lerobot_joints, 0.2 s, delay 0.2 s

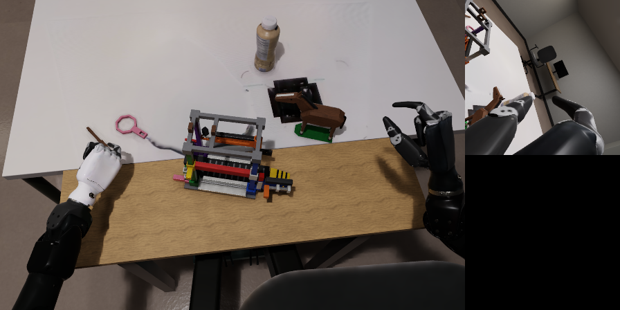R joints -27 -64 36 -27 7 11 -48, 446 -245 338, 72 69 -5, 34 -29 89, 23, tips -1 93 171, -1 138 178, -14 100 120, -32 100 120, -50 102 118. L joints -25 45 -25 17 103 -1 19, 549 358 75, 81 28 -52, 51 -78 37, 32, tips -1 98 165, -5 146 174, 7 102 116, 26 106 115, 44 111 111. Camera 117 64 872, 44 -3 -90, -8 -100 0
{"right_j1.pos": -26.9, "right_j2.pos": -64.1, "right_j3.pos": 36.3, "right_j4.pos": -26.6, "right_j5.pos": 7.3, "right_j6.pos": 10.6, "right_j7.pos": -48.4, "right_grip.pos": 23, "right_thumb_x.pos": -0.7, "right_thumb_y.pos": 93.2, "right_thumb_z.pos": 170.8, "right_index_x.pos": -1.3, "right_index_y.pos": 137.8, "right_index_z.pos": 178.2, "right_middle_x.pos": -14.3, "right_middle_y.pos": 100.1, "right_middle_z.pos": 119.8, "right_ring_x.pos": -32.0, "right_ring_y.pos": 99.9, "right_ring_z.pos": 119.6, "right_little_x.pos": -50.3, "right_little_y.pos": 102.4, "right_little_z.pos": 118.4, "left_j1.pos": -24.7, "left_j2.pos": 45.2, "left_j3.pos": -24.8, "left_j4.pos": 17.3, "left_j5.pos": 103.5, "left_j6.pos": -1.0, "left_j7.pos": 19.4, "left_grip.pos": 33, "left_thumb_x.pos": -1.4, "left_thumb_y.pos": 97.6, "left_thumb_z.pos": 164.9, "left_index_x.pos": -4.8, "left_index_y.pos": 145.5, "left_index_z.pos": 174.4, "left_middle_x.pos": 7.3, "left_middle_y.pos": 102.1, "left_middle_z.pos": 116.0, "left_ring_x.pos": 26.2, "left_ring_y.pos": 106.3, "left_ring_z.pos": 114.8, "left_little_x.pos": 44.2, "left_little_y.pos": 110.9, "left_little_z.pos": 111.4}

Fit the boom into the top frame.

{"right_j1.pos": -18.3, "right_j2.pos": -68.0, "right_j3.pos": 33.0, "right_j4.pos": -25.7, "right_j5.pos": 7.7, "right_j6.pos": 8.3, "right_j7.pos": -54.7, "right_grip.pos": 29, "right_thumb_x.pos": -0.7, "right_thumb_y.pos": 94.0, "right_thumb_z.pos": 170.5, "right_index_x.pos": -1.3, "right_index_y.pos": 137.0, "right_index_z.pos": 178.1, "right_middle_x.pos": -14.3, "right_middle_y.pos": 100.1, "right_middle_z.pos": 119.8, "right_ring_x.pos": -32.0, "right_ring_y.pos": 100.0, "right_ring_z.pos": 119.4, "right_little_x.pos": -50.3, "right_little_y.pos": 102.4, "right_little_z.pos": 118.4, "left_j1.pos": -28.5, "left_j2.pos": 44.2, "left_j3.pos": -29.5, "left_j4.pos": 25.4, "left_j5.pos": 110.1, "left_j6.pos": -0.5, "left_j7.pos": 23.0, "left_grip.pos": 31, "left_thumb_x.pos": -1.4, "left_thumb_y.pos": 97.8, "left_thumb_z.pos": 164.8, "left_index_x.pos": -4.8, "left_index_y.pos": 145.4, "left_index_z.pos": 174.4, "left_middle_x.pos": 7.3, "left_middle_y.pos": 102.1, "left_middle_z.pos": 116.0, "left_ring_x.pos": 26.2, "left_ring_y.pos": 106.3, "left_ring_z.pos": 114.8, "left_little_x.pos": 44.2, "left_little_y.pos": 110.9, "left_little_z.pos": 111.4}
